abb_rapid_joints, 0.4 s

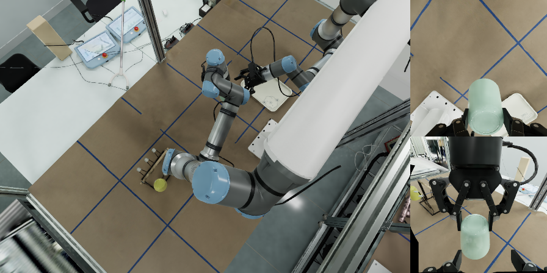R joints 14 -65 121 -62 68 30, 376 -16 297, 57 52 -64, 69 -72 2, 88. L joints -41 -142 -106 -65 -132 -107, 398 36 309, -19 -18 -97, 69 -72 0, 60. Camera 102 594 1463, 18 -23 -96, -78 -63 0
T_ROB_R: MoveAbsJ [13.8,-65.0,121.2,-62.2,68.3,30.0], vmax, fine, tool0;
T_ROB_R: g_MoveTo 87.7;
T_ROB_L: MoveAbsJ [-40.6,-142.0,-106.1,-65.2,-131.6,-107.2], vmax, fine, tool0;
T_ROB_L: g_MoveTo 59.6;

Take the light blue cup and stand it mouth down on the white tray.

T_ROB_R: MoveAbsJ [12.2,-64.0,121.3,-61.5,66.6,30.6], vmax, fine, tool0;
T_ROB_L: g_MoveTo 19.0;
